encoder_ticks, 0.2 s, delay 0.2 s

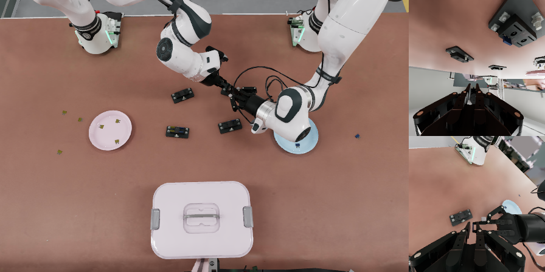R joints 30 30 32 -116 48 166 -128, 321 99 129, -12 60 -79, 68 63 37, 18. L joints -15 36 -13 -113 -55 102 -36, 333 113 111, -68 -63 -37, 69 -72 -4, 16. Camera 869 28 1034, -35 -3 -94, -1 100 -2
2393,2386,2409,732,2591,3932,592,18,1883,2456,1902,760,1425,3213,1643,16

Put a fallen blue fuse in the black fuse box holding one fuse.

2393,2386,2410,732,2591,3933,592,0,1883,2456,1903,760,1425,3212,1643,0
